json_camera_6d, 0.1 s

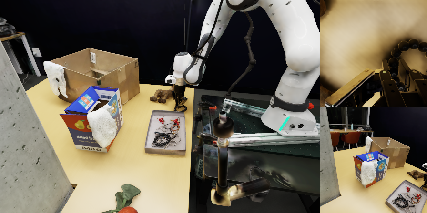R 120 -6 1180, 0 82 57, 53 48 -70, 22. Camera 683, 0 -82 -57
{"arm": {"position": [0.120, -0.006, 1.180], "rotation": [0.850, -0.299, 0.433, 0.527, 0.483, -0.700], "gripper": 0.022}}

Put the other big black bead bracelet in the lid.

{"arm": {"position": [0.121, -0.009, 1.177], "rotation": [0.850, -0.299, 0.433, 0.527, 0.483, -0.699], "gripper": 0.000}}
